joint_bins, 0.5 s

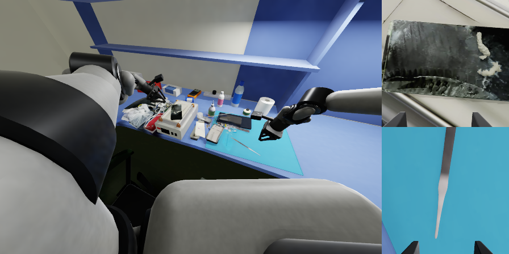R joints -83 74 -92 -109 49 42 -31, 399 -294 121, 13 15 -98, 78 -62 1, 29. L joints -71 13 16 -4 -37 -21 -90, 639 222 196, 11 -69 -71, -99 -16 0, 34. Torso joints 562. Base. Camera 63 61 537, 70 0 -71, -1 -100 -1

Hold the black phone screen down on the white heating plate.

done
